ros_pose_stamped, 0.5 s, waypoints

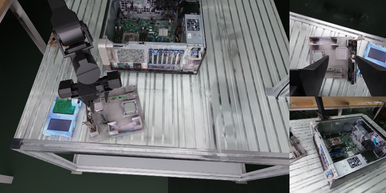R 398 -174 163, 29 -20 -93, -58 -81 -1, 57. Camera 710 -277 749, -31 34 -89, 74 67 0
pose: {position: {x: 0.3984, y: -0.1736, z: 0.1629}, orientation: {x: 0.936, y: -0.302, z: 0.174, w: 0.053}}
gripper: {position: 0.0570}

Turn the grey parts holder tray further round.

pose: {position: {x: 0.4074, y: -0.1801, z: 0.1299}, orientation: {x: 0.937, y: -0.299, z: 0.174, w: 0.055}}
gripper: {position: 0.0572}
